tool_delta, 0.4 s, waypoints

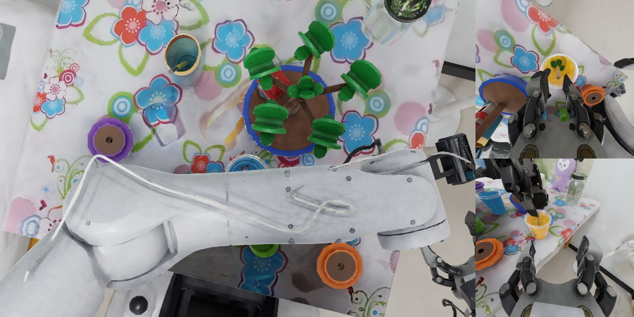R 351 745 -63, -41 19 89, 89 -13 44, 84. L 254 747 5, 25 97 8, 29 1 -96, 22. Camera 849, 2 100 6, 100 -2 0

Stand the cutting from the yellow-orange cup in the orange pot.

R500500500500500500501 L500502513500500500501
